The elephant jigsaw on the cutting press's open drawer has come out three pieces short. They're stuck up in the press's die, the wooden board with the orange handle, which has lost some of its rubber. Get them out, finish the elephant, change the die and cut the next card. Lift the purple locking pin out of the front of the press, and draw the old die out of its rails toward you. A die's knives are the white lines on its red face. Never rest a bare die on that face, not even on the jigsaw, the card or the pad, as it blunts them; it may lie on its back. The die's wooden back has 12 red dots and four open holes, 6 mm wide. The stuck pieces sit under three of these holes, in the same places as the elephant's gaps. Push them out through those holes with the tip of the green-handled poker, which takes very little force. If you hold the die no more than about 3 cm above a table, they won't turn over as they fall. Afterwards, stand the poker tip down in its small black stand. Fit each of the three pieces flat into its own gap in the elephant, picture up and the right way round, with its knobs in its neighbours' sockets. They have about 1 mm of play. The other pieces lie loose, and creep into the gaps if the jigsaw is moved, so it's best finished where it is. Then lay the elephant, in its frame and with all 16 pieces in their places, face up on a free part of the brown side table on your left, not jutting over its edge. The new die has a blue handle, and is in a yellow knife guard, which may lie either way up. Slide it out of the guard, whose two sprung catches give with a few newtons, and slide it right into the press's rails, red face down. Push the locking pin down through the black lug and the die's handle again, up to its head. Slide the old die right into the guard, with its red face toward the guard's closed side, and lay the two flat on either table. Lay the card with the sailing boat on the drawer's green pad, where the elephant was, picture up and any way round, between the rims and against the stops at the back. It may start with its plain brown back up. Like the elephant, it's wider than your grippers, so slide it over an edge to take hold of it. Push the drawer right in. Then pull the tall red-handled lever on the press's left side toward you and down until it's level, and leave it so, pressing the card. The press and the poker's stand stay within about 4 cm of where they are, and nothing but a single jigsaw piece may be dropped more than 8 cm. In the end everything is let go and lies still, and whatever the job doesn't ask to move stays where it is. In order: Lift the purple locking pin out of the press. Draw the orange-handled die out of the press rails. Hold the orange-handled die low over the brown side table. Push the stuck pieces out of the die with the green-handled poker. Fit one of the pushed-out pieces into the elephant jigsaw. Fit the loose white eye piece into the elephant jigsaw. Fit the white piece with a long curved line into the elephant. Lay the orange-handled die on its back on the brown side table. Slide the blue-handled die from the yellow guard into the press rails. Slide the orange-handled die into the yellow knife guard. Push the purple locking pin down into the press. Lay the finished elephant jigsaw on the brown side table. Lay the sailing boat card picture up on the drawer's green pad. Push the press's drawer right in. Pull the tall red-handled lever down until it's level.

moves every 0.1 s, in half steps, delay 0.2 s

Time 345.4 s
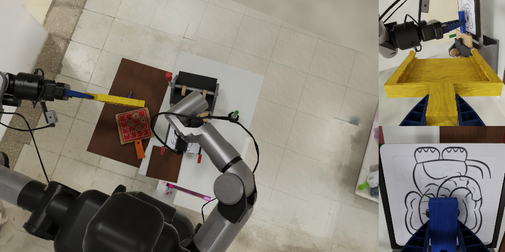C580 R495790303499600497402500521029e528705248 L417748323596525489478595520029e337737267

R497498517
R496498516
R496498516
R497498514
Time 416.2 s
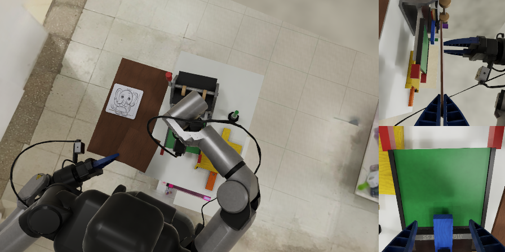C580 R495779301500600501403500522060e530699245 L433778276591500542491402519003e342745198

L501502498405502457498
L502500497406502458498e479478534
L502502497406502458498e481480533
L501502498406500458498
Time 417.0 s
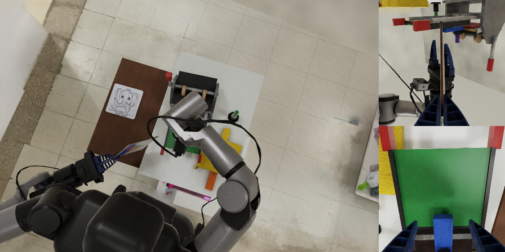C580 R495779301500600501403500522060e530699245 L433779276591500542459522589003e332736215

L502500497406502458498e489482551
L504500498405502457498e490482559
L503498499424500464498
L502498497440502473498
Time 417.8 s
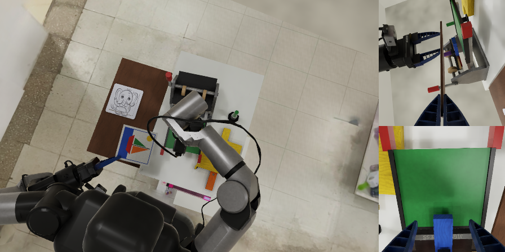C580 R495779301500600501403500522060e530699245 L436780275591501541489597522003e329734232

L559504497489498491498
L559504497491498492498e517574494
L566508496489498491498e526582491
L573508493485498489498
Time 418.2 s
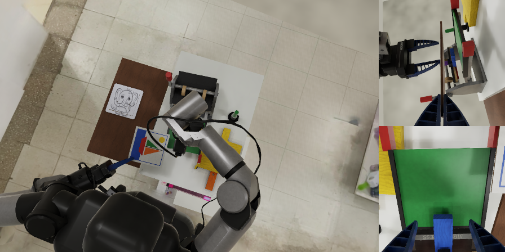C580 R495779301500600501403500522060e530699245 L448783274590501543492599513003e332748228

L569508495487498490498
L565510498489498491498
L556508499490498494498
L546508503493498496498
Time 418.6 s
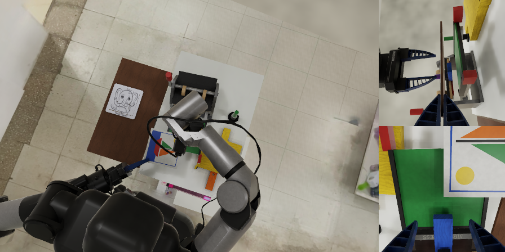C580 R495779301500600501403500522060e530699245 L463786273590500544498600504003e340765222

L538510506496498495498
L525506505
L520506505
L519508506
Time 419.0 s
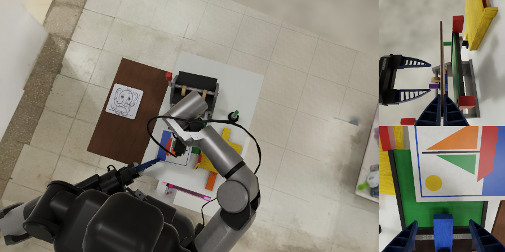C580 R495779301500600501403500522060e530699245 L470788273589500545500600500003e348774217

L517506507
L513504505
L513504505
L513506505
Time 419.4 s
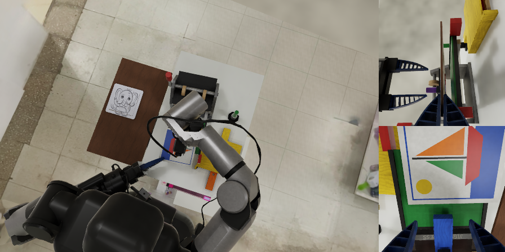C580 R495779301500600501403500522060e530699245 L474789275589500545500600500003e352778217

L511504504
L510504503
L510502503
L505502503
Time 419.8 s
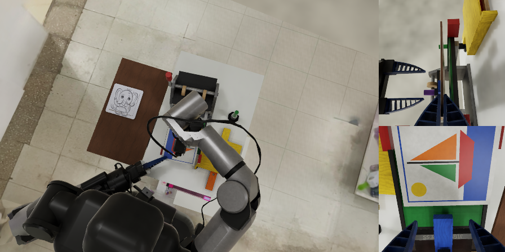C580 R495779301500600501403500522060e530699245 L476791275589500545500600500003e354780216

hold
hold
hold
hold
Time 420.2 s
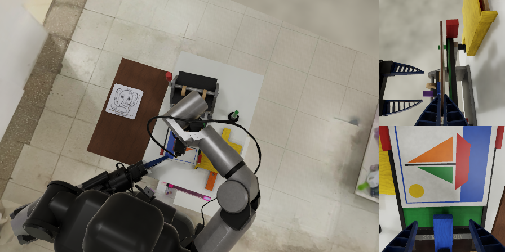C580 R495779301500600501403500522060e530699245 L477791276589500545500600500003e355781217

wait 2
L502504501
L503510502
L503510499
L501508498
L501506498
hold
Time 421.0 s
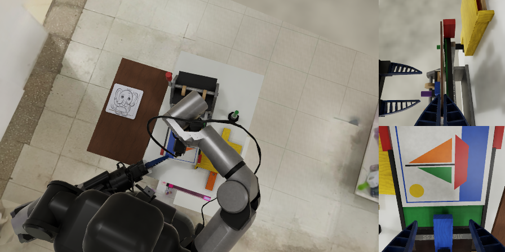C580 R495779301500600501403500522060e530699245 L477793276589500545500600500003e355782218

hold
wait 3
L500500500499500502516
L500500500499500502516
L499498502500500500510
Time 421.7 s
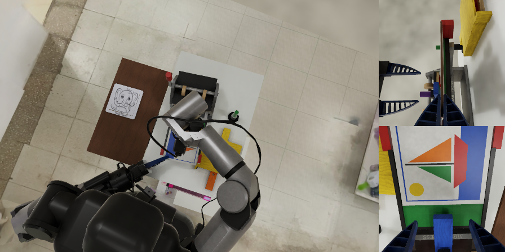C580 R495779301500600501403500522060e530699245 L477793276589500545500600500007e355782218

hold
hold
hold
L492500498
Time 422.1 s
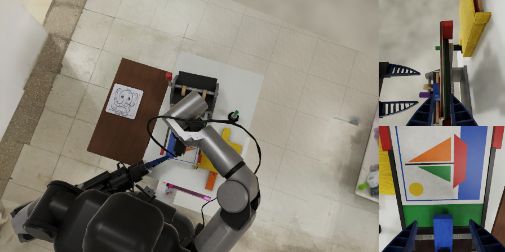C580 R495779301500600501403500522060e530699245 L477793276589500545500600500017e354781218

L487498495
L474498485
L462498481
L452490484503504502500
L446480490509506505500
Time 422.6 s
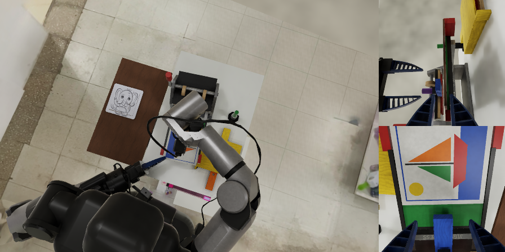C580 R495779301500600501403500522060e530699245 L472792274589500545500600500017e349776221

R498500495497500501491 L444468501516510509500
R497502489497500501491e498490496 L445460508518512508500
R497502489497500501495e498488496 L456466509517510507500e456422574
R498502478496500500500 L457468510516512509500e465412579
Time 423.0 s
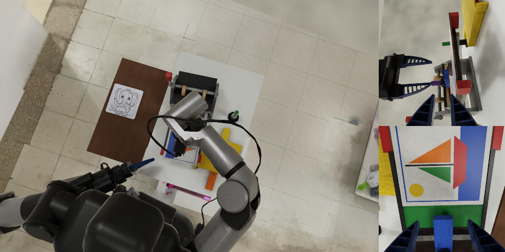C580 R494779300499600499403499523052e530698244 L460785274592499539497599510017e338762231

R495502468496500500500 L454460513518514508500
R497502473 L467472509515510506500
R494502469495498502500 L477484503509506505500
R491504458492500502500 L477484503507504504500e500440548
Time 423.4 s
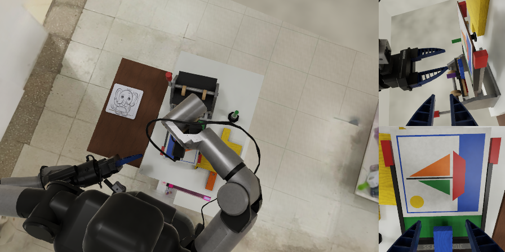C580 R494779295499600497403500522051e530697243 L452779277595500532493597521017e331745245

R490504453492500502500 L487492502530504512500e501462531
R488504452492498502500 L498500499554502519500
R487502454492498502500 L500500500578500524500
R490502453492500502500 L498502499594500528500
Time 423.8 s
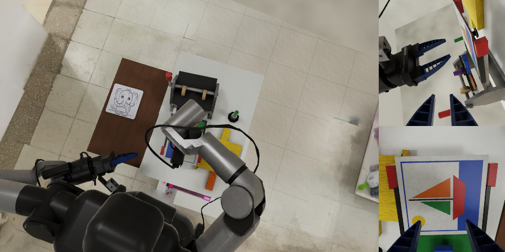C580 R491780286498600491402500522051e533696241 L450776277596500529486589544017e331737249

R490504453493500501500 L497502501598498530500
R490504453493498501500 L498502503600498531500
R488502452492498502500 L498500503600498531500
R490502453492500502500 L498500503600498531500
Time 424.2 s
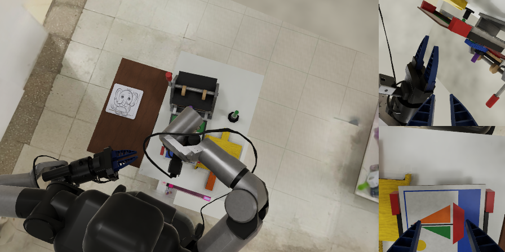C580 R489781277497599485402500522051e535695239 L450776277596500529472530591017e330741242

R490512460492500502500 L498500503598498530500
R492520466493498501500e510516503 L499500502598498530500e505524446
R494534474493500501500 L499500502600498531500e508524445
R496544482492500502500 L498500503600498531500
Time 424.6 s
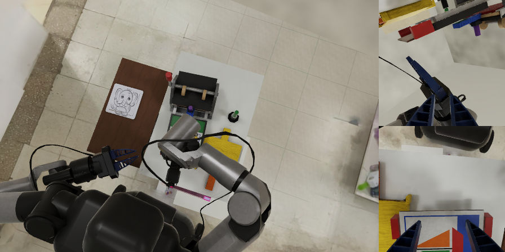C580 R487783269496598480402500522051e536696239 L450777277596500529475452584017e330744233

R500538488495500502500 L498500503600498531500
R499526493 L498500503600498531500
R498514495 L498500503600498531500
R500506496 L498500503598498530500
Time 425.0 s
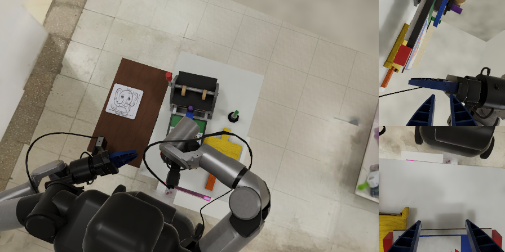C580 R487790267494597477402499522051e537700240 L450777277596500529493403524017e332749224

L498498503580500525500
L499498502564500520500e520522461
L496498511538500510500e514520476
L493496524517500503500
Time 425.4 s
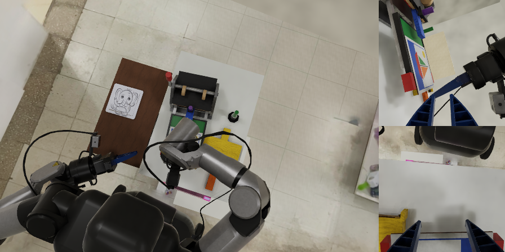C580 R487790266494597477402499522051e537700240 L450777277596501528512408463017e334753219

L490494542518504505500
L487490555524506507500
L484488565530506508500
Re493492501 L484488569531508506500
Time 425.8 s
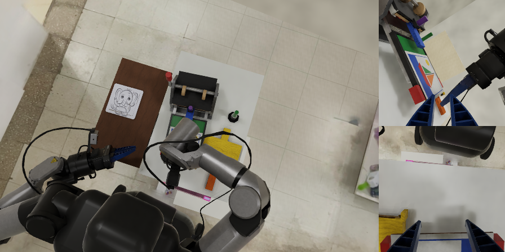C580 R487791266494597477402500522051e537700240 L448775284597500526513415450017e335756222

Re493492501 L490492547520504505500
L489492544519504504500
L487492548522506506500
L489492549520504505500
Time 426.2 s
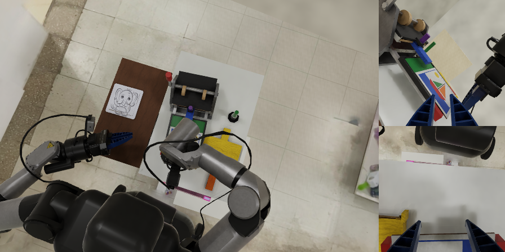C580 R487791266495597477402500522051e536699240 L445774295598499521513425435017e335759231

L493492537517504503500e510518527
L493494533514504503500e509516521
L493494528512502502500
L494496522511500501500
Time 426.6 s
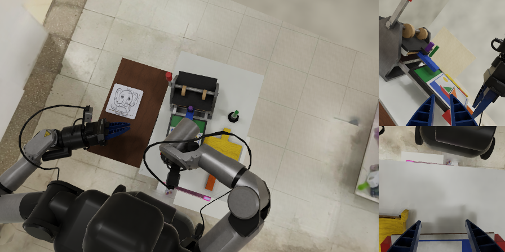C580 R487791266495597477402500522051e536699240 L443772303598500518513434426017e336761238

L496498519508502502500
L497498514506502501500
L497498514506500501500
L497498514506500501500
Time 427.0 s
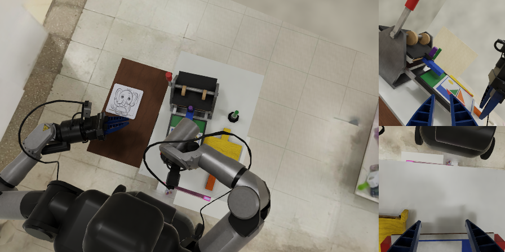C580 R487791266495597477402500522051e536699240 L442772307599500516513439422017e337762241

L496498516508502502500
L496498511505502503500
L499498506
hold
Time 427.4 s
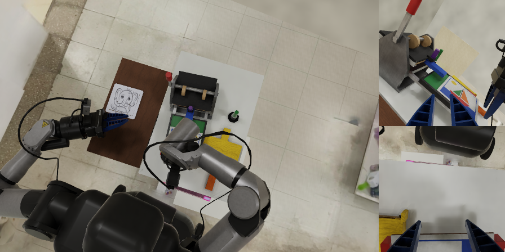C580 R487791266495597477402500522051e536699240 L442771309599500515512442419017e337762243

hold
hold
R500508500 L509496512507498499540
R502516501 L518490522514496499540
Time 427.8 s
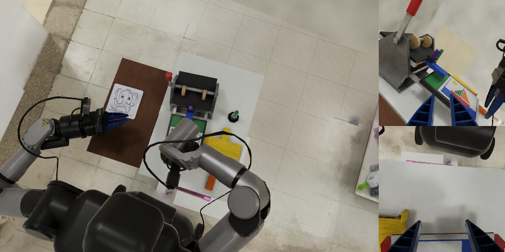C580 R487791266495597477402500522051e536699241 L442771309599500515512442419017e338763245

R505518507498500499500 L530480536523494499527
R506518515 L541476546528492500508
R504512514 L531480531520496497500
R506504517497500501500 L532482529520496497500
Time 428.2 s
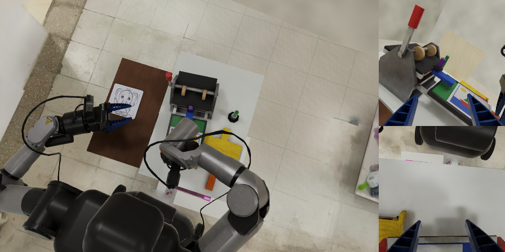C580 R487794268495597476402500521051e536701242 L447767317598498519517456412058e340765249

R508500527 L540478543528494500500
R506500522 L531480531521496500500
R504500521498502499500 L531480531519496499500
R506500526 L538478542528494500500e542532535
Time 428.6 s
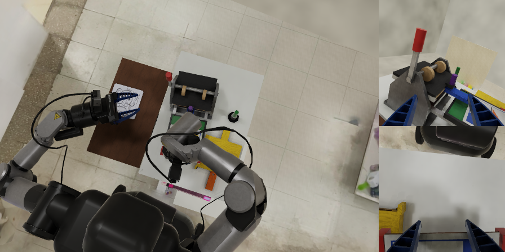C580 R488794271495597475402500521051e534703244 L454763323597494522519470407058e346770256

R504502521 L531480531520496497500e536528525
R505502519497502501500 L531478531520496497500
R506500526e482500511 L540478543528494500500
R506500522e484494507 L531480531520496497500
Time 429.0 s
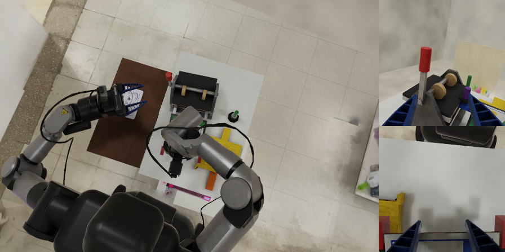C580 R489794275495596474402500520051e532704245 L460760331597491524523486404058e352773263

R508500523 L540484523510498499500
R508500527 L556488527510498499500
R507500525 L550486521510498499500e541510533
R509502533503502499500 L545490514
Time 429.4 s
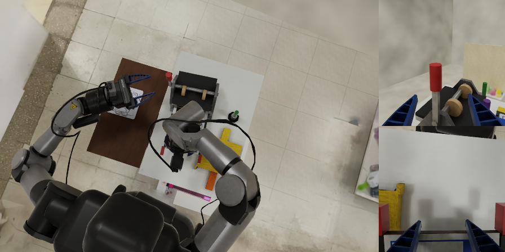C580 R490794280494596473402500521051e529704247 L469756338596487526526498403058e359775270

R512502544507502499500 L546492512
R515502559518502496500 L529496505
R517502567526502494500 L510500499
R517500567527502492500
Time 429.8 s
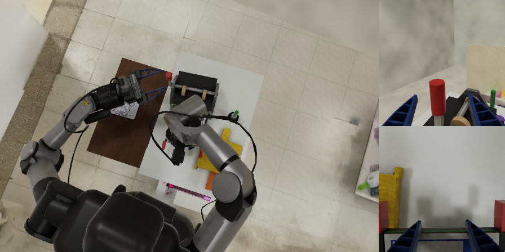C580 R491794288495598479402500521051e527705249 L477754340596486526526500404058e364776275

R518500565527500492500
R517500567529500493500
R518500565528500495500
R517500563526500494500e513512498
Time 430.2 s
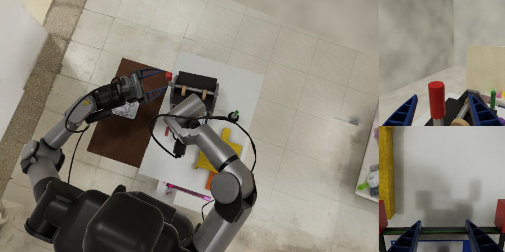C580 R494795302500600499402500521051e527704248 L477754340596486526526500404058e365776275

R515500555524502495500e514518499
R506500538517502498500
R507500532513500498500
R508500530513500498500
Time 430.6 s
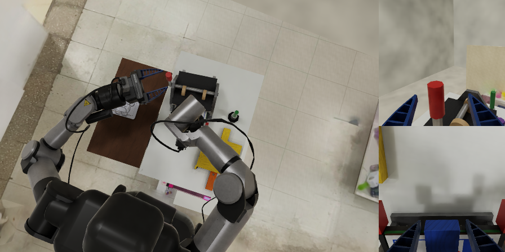C580 R497795313504599516402500521051e529705248 L477754340596486526526500404058e365776275

R509500528511502497500
R507500520507500499500
R506498517e505516503
R508498518e502520505
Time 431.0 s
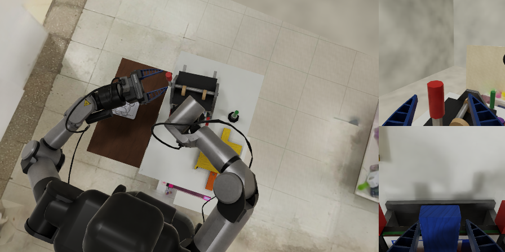C580 R498795318505597522402500521051e529706248 L477754340596486526526500404058e365776275

R506498515
R506498515
R506498515
R506498515
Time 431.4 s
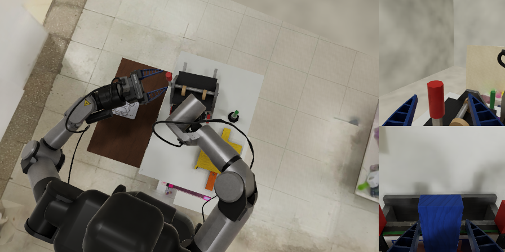C580 R498795320504597523402500521051e529708249 L477754340596486526526500404058e365776275

R505498512
R505498507
R503498506
R503498506
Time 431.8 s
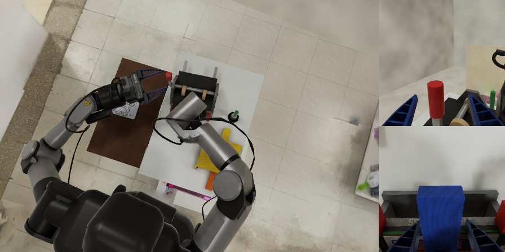C580 R499795322504597523402500521051e528708249 L477754340596486526526500404058e365776275

R503498506
R503498506
R503498506
R503498506
R503498506
R504498505
R504498505
R503498502
R503496499
R500480488
R497462480
R507448472500504500500 L505498503
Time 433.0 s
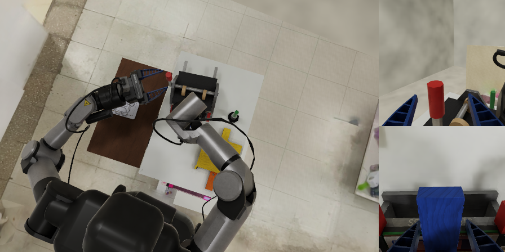C580 R499794321505597523402500521051e529707248 L477754340596486526526500404058e365776275

R517440466 L510498503
R516454477498502499500 L510496503
R526470471496506500500e528496479 L516496504
R542478459495510502500e542498471 L523494508
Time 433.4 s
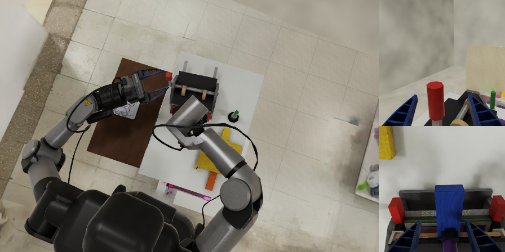C580 R500784315505597522403500522051e534702243 L478754340596486526526500404058e366776276

R547480458495510504500 L526494508
R548484456494510503500 L524494507
R552488453492510502500 L525494505
R554488453492510502500 L525494505
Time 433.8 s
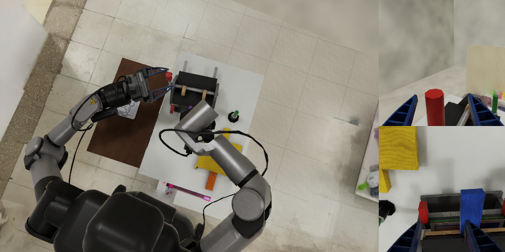C580 R509780306505598517404500529051e540700238 L483754342596486526526499404058e369775279

R535492471496506502500 L515494502
R535492471496506502500 L508496498
R544490458494510503500 L507496495
R550490460493510501500 L507496492
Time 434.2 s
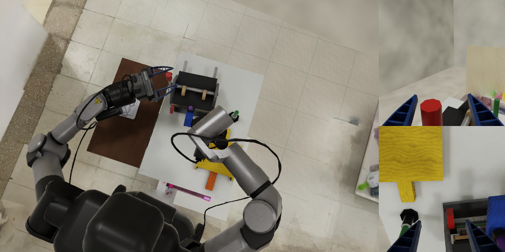C580 R517778298504599513406499533051e546699231 L486753342595486526526499404058e370774281

R538494469496506500500 L501496482501502503500
R531496474497506501500 L495498472500504504500
R519498483 L489504462500504509500
R507500495 L488506456499504511500
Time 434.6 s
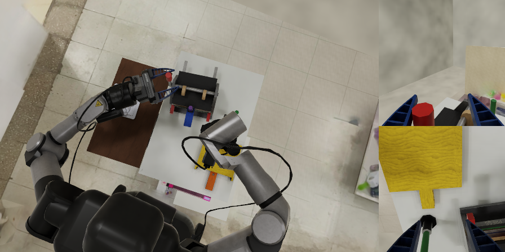C580 R525776291504599509408500538051e550698226 L487753339596487525525499403059e367771281

Re493490501 L488512452499506513500
Re494488499 L489516450499508513500
R504498500 L491522451499508513500e467466497
L490526453498506512500
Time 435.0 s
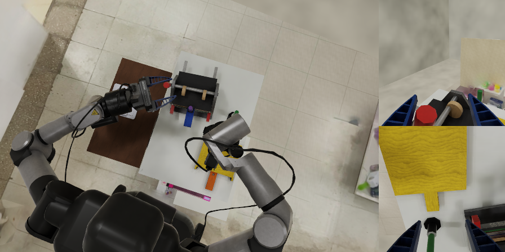C580 R526776291504600509408500539051e550697224 L484754330597495522522500402059e359764281

L491530456497506514500
L491534458497506514500
L491538463499506513500e482482495
L492540466499508513500e488490493
